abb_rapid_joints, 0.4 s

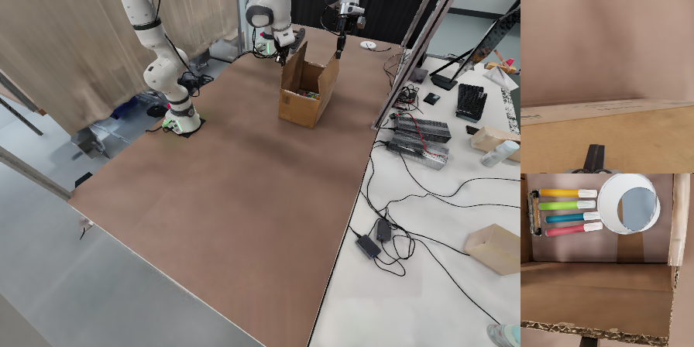R joints 9 -6 27 -125 23 129 23, 420 -150 297, 0 31 -95, 0 -95 -31, 0. L joints -11 29 -25 -90 -11 138 -25, 641 78 294, 16 -49 -86, -2 -87 49, 0. Camera 846 -1152 849, -29 50 -82, 87 49 -1
T_ROB_R: MoveAbsJ [9.3,-5.6,27.0,-125.1,22.6,129.0,23.3], vmax, fine, tool0;
T_ROB_R: g_MoveTo 0.0;
T_ROB_L: MoveAbsJ [-11.0,29.0,-25.2,-89.7,-10.6,138.3,-24.8], vmax, fine, tool0;
T_ROB_L: g_MoveTo 0.0;

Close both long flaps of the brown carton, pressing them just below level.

T_ROB_R: MoveAbsJ [9.5,-6.2,26.7,-125.6,22.7,129.1,23.4], vmax, fine, tool0;
T_ROB_R: g_MoveTo 0.4;
T_ROB_L: MoveAbsJ [-11.1,29.6,-25.3,-89.1,-10.6,138.9,-24.4], vmax, fine, tool0;
